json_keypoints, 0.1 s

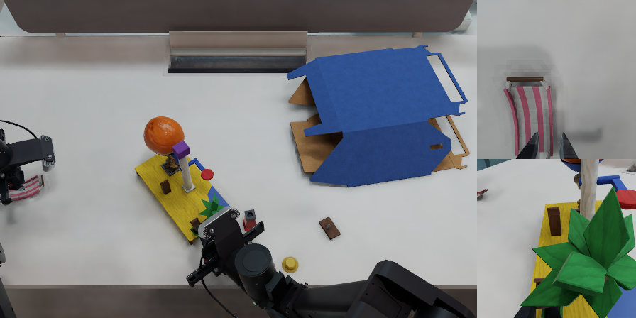R 334 86 78, 71 64 -29, 65 -76 -9, 10. L 443 473 63, 2 -3 -100, -94 -33 -1, 17. Camera -3 10 867, 53 1 -85, 1 -100 -1
{"right": {"points": [249.4, 8.5, 113.2, 324.6, 97.0, 79.5, 344.3, 74.1, 76.8]}, "left": {"points": [440.4, 475.6, 183.2, 425.8, 466.5, 63.1, 460.5, 478.6, 63.6]}}

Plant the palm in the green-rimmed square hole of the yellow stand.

{"right": {"points": [250.2, 7.9, 111.8, 329.0, 92.1, 77.1, 341.9, 77.0, 75.4]}, "left": {"points": [440.6, 479.2, 179.3, 424.2, 474.3, 59.2, 458.5, 486.3, 59.5]}}
